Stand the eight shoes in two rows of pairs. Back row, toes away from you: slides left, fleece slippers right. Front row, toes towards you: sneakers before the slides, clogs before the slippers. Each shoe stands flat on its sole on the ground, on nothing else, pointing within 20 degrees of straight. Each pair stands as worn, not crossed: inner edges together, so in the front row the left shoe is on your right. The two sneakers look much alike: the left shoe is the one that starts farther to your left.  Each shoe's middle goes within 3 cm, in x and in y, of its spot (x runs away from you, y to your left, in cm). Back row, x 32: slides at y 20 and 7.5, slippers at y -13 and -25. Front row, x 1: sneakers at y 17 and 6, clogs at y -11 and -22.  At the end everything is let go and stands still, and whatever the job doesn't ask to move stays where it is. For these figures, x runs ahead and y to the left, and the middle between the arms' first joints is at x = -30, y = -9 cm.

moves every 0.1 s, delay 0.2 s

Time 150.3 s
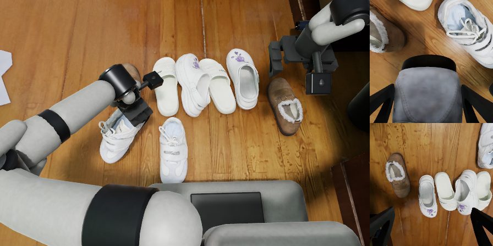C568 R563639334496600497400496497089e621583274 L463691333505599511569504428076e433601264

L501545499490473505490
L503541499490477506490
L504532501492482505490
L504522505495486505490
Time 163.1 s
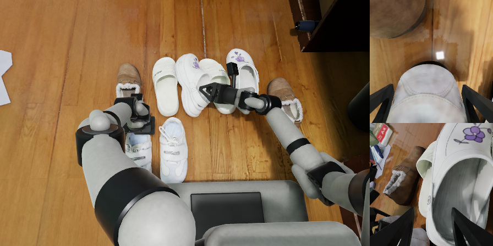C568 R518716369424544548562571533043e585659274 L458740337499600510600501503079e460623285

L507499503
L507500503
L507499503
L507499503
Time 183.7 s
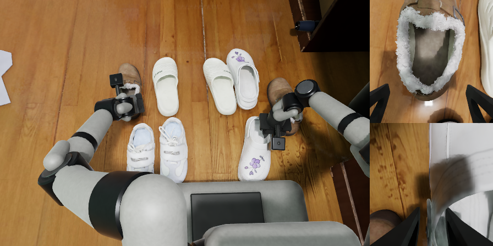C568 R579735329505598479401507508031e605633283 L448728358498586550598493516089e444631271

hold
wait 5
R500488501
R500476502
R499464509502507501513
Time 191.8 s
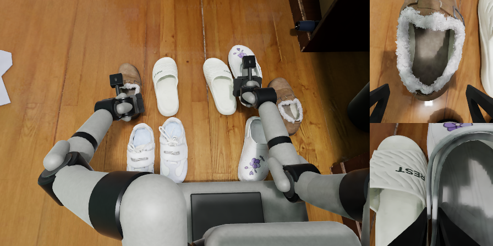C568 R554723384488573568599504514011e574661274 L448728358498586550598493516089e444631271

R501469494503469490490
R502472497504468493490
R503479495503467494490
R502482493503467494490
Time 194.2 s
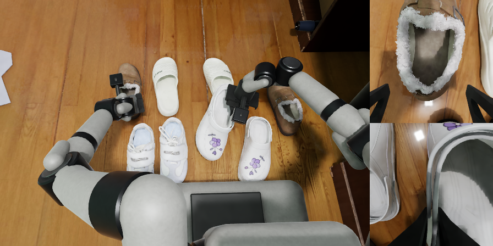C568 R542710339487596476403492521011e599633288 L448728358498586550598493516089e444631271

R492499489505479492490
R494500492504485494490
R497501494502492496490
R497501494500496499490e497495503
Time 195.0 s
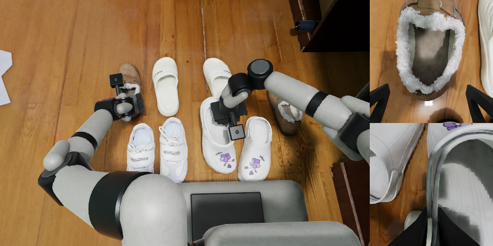C568 R538710332512598485402510481011e593627292 L448728358498586550598493516089e444631271

R500502497
R501502498
R500501498
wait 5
R500507497499501501490
R500513495
R500523499499502502490
R500530506
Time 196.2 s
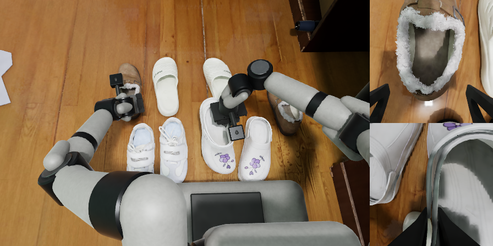C568 R537712330511598485402508482011e592628292 L448728358498586550598493516089e444631271

R496531513
R493532515
R493532504
R494531493
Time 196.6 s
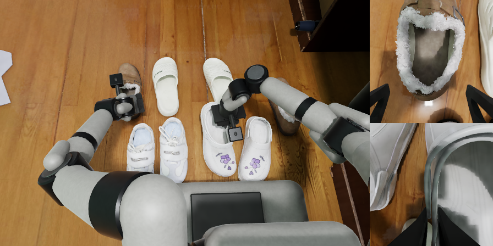C568 R539725336510598485402508484011e585634292 L448728358498586550598493516089e444631271

R495523490
R498515492
R499506497
R499503498
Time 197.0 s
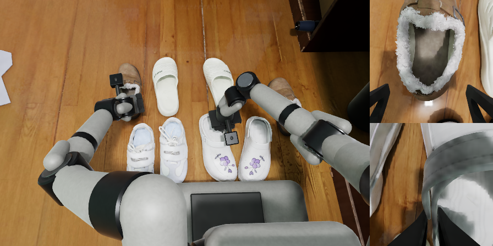C568 R538734334510598484402507483011e578638292 L448728358498586550598493516089e444631271

R499502498
R499501498
R499501498
R499502498
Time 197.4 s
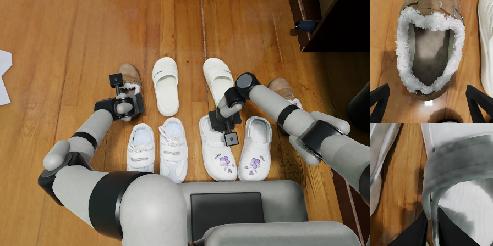C568 R538735334510598485402507483011e577639292 L448728358498586550598493516089e444631271

hold
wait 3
R498499500500499501490
R497499500500498501490
R496499500501497500490
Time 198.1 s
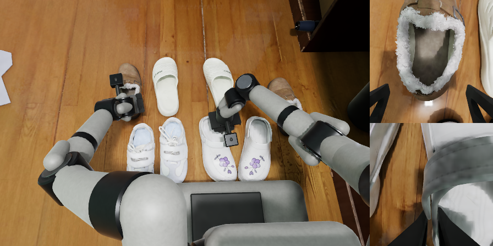C568 R538735334510598484402507483011e577639292 L448728358498586550598493516089e444631271

R496499500501497500490
R498500500
hold
R499500500500499500522
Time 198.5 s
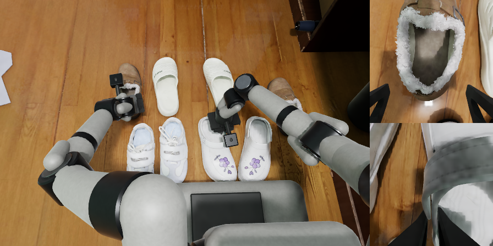C568 R537735333509598484402506481011e576639292 L448728358498586550598493516089e444631271

R499500500500499500522
R499499500500499500517
R502500500
R502500501
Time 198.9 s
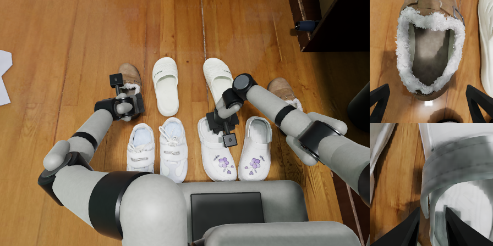C568 R536735333509598484402506480031e576639292 L448728358498586550598493516089e444631271

R502500501
hold
hold
hold
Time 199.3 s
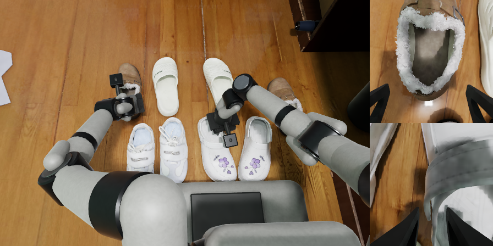C568 R536735333510598484402506479031e576639292 L448728358498586550598493516089e444631271

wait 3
R500492500
R500485501
R502471504501503499500
R503462505502506500500
R507472512502517501540
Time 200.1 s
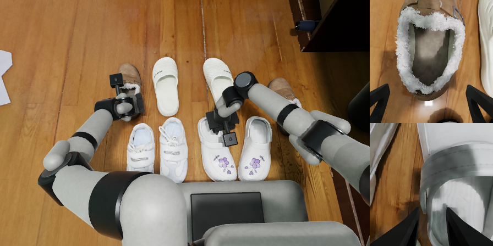C568 R535731333508598483402504480031e579638292 L448728358498586550598493516089e444631271

R511487515502528501540
R514500514500532500540
R511505513499532501525
R508508516499532502513
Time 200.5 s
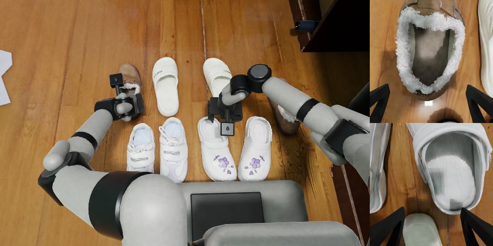C568 R536721340499599485401502515077e590635290 L448728358498586550598493516089e444631271

R507508517500532502500
R508510518500532502500
R506511517500531503500
R505512516500532503500
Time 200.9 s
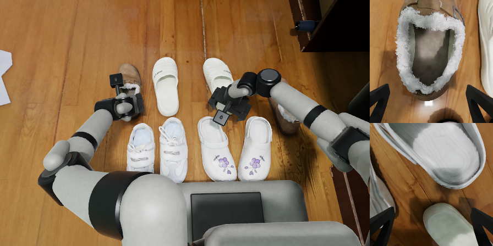C568 R539724348491599488419499558089e593639287 L448728358498586550598493516089e444631271

R503511515500532503500
R501510513500531504500
R498508513501531505500
R498508511502531505500
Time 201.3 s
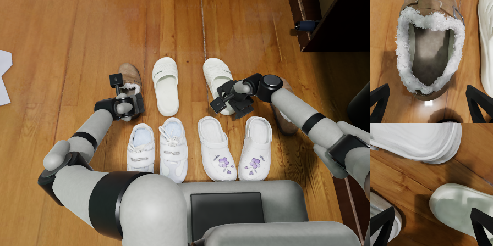C568 R543728355485599495450497586089e593643285 L448728358498586550598493516089e444631271

R498508509502531505500
R497507506502531505500
R497505505502531505500
R495504504502531506500
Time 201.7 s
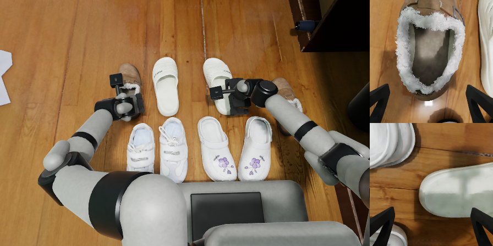C568 R545731362480598509500490600089e589650281 L448728358498586550598493516089e444631271

R495504502503531507500
R494503500504531507500
R494503498503531508500
R493503497503530509500
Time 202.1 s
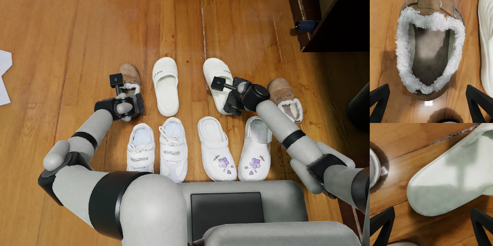C568 R545732365480595523540486591089e584656276 L448728358498586550598493516089e444631271

R493502498504530509500
R492502497505530510500
R492502496505530511500
R492501495504529511500
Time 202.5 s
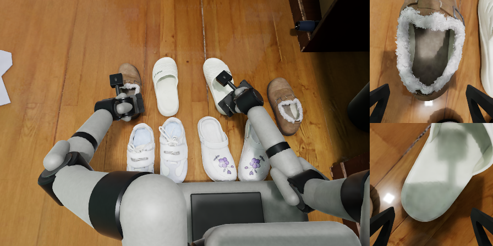C568 R546732366485590541580487559089e570665268 L448728358498586550598493516089e444631271

R492501496504528512500
R492500498504521510500
R493499499503515508500e480499493
R496498500502508505500
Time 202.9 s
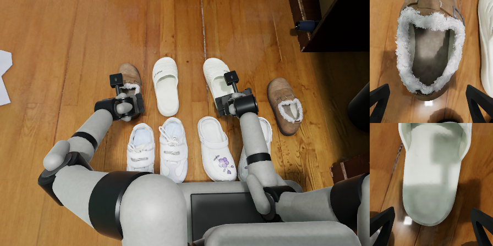C568 R545733365491587549596495527089e556668262 L448728358498586550598493516089e444631271

R499498501501503502500
hold
hold
hold
